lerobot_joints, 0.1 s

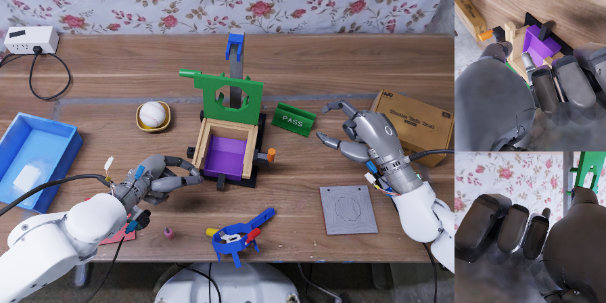R joints -59 -54 -19 -85 -19 34 -28, 558 -230 189, 51 72 -47, -83 26 -49, 40, tips -49 -136 236, -48 -188 237, -19 -143 134, -1 -140 129, 18 -149 122. L joints 51 56 25 -136 -49 54 19, 456 53 151, -3 -87 -50, 66 36 -66, 18, tips -56 151 224, -56 178 225, -29 149 127, -8 150 123, 8 157 114. Camera 149 -4 863, 46 -1 -89, -4 -100 -1
{"right_j1.pos": -59.5, "right_j2.pos": -54.2, "right_j3.pos": -18.7, "right_j4.pos": -84.9, "right_j5.pos": -18.6, "right_j6.pos": 33.9, "right_j7.pos": -28.1, "right_grip.pos": 43, "right_thumb_x.pos": -48.9, "right_thumb_y.pos": -136.0, "right_thumb_z.pos": 235.8, "right_index_x.pos": -47.8, "right_index_y.pos": -187.9, "right_index_z.pos": 236.5, "right_middle_x.pos": -18.9, "right_middle_y.pos": -142.6, "right_middle_z.pos": 133.7, "right_ring_x.pos": -1.1, "right_ring_y.pos": -140.2, "right_ring_z.pos": 128.7, "right_little_x.pos": 18.4, "right_little_y.pos": -148.9, "right_little_z.pos": 122.4, "left_j1.pos": 51.4, "left_j2.pos": 55.7, "left_j3.pos": 24.6, "left_j4.pos": -136.1, "left_j5.pos": -49.2, "left_j6.pos": 53.8, "left_j7.pos": 18.6, "left_grip.pos": 19, "left_thumb_x.pos": -55.7, "left_thumb_y.pos": 151.2, "left_thumb_z.pos": 223.7, "left_index_x.pos": -55.5, "left_index_y.pos": 178.4, "left_index_z.pos": 224.7, "left_middle_x.pos": -29.0, "left_middle_y.pos": 149.2, "left_middle_z.pos": 126.9, "left_ring_x.pos": -8.3, "left_ring_y.pos": 150.1, "left_ring_z.pos": 122.8, "left_little_x.pos": 8.4, "left_little_y.pos": 157.3, "left_little_z.pos": 113.6}

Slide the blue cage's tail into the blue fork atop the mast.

{"right_j1.pos": -60.2, "right_j2.pos": -55.9, "right_j3.pos": -18.1, "right_j4.pos": -85.3, "right_j5.pos": -24.4, "right_j6.pos": 34.3, "right_j7.pos": -31.5, "right_grip.pos": 42, "right_thumb_x.pos": -48.9, "right_thumb_y.pos": -136.0, "right_thumb_z.pos": 235.8, "right_index_x.pos": -47.8, "right_index_y.pos": -187.9, "right_index_z.pos": 236.5, "right_middle_x.pos": -18.9, "right_middle_y.pos": -142.6, "right_middle_z.pos": 133.7, "right_ring_x.pos": -1.1, "right_ring_y.pos": -140.2, "right_ring_z.pos": 128.7, "right_little_x.pos": 18.4, "right_little_y.pos": -148.9, "right_little_z.pos": 122.4, "left_j1.pos": 46.7, "left_j2.pos": 54.9, "left_j3.pos": 28.5, "left_j4.pos": -138.8, "left_j5.pos": -49.5, "left_j6.pos": 60.7, "left_j7.pos": 18.2, "left_grip.pos": 19, "left_thumb_x.pos": -55.7, "left_thumb_y.pos": 151.2, "left_thumb_z.pos": 223.7, "left_index_x.pos": -55.5, "left_index_y.pos": 178.4, "left_index_z.pos": 224.7, "left_middle_x.pos": -29.0, "left_middle_y.pos": 149.2, "left_middle_z.pos": 126.9, "left_ring_x.pos": -8.3, "left_ring_y.pos": 150.1, "left_ring_z.pos": 122.8, "left_little_x.pos": 8.4, "left_little_y.pos": 157.3, "left_little_z.pos": 113.6}
